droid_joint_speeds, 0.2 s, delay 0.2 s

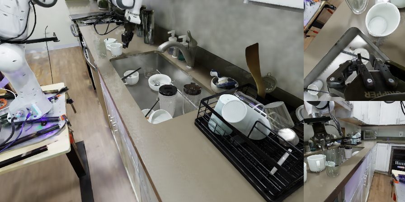R joints 7 27 4 -83 4 94 57, 600 137 91, -30 5 -95, 69 70 -18, 30. Camera 298 -952 499, 33 71 -62, 91 -42 0

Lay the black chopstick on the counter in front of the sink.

[-0.06, 0.12, -0.04, 0.05, -0.29, -0.01, -0.51, 0.66]
